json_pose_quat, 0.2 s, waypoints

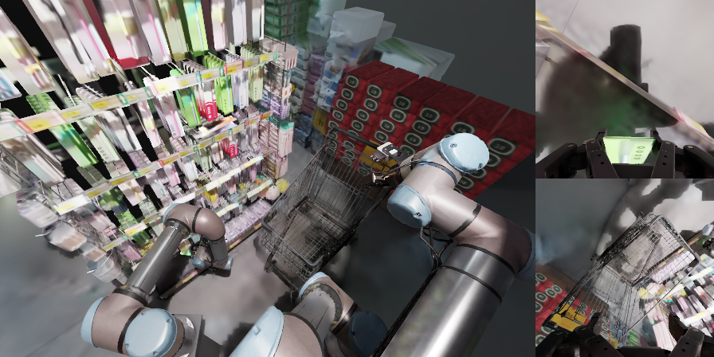R 373 -364 1042, 47 1 -88, 1 100 1, 87. L 533 415 77, 9 32 -94, -97 26 0, 60. Camera -74 3 1575, 66 -2 -75, 0 -100 3
{"right": {"position": [0.373, -0.364, 1.042], "rotation": [0.242, 0.007, 0.970, 0.005], "gripper": 0.087}, "left": {"position": [0.533, 0.415, 0.077], "rotation": [0.134, -0.599, 0.783, 0.104], "gripper": 0.060}}

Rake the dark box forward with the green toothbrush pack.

{"left": {"position": [0.539, 0.363, 0.069], "rotation": [0.055, -0.643, 0.762, 0.046], "gripper": 0.020}}
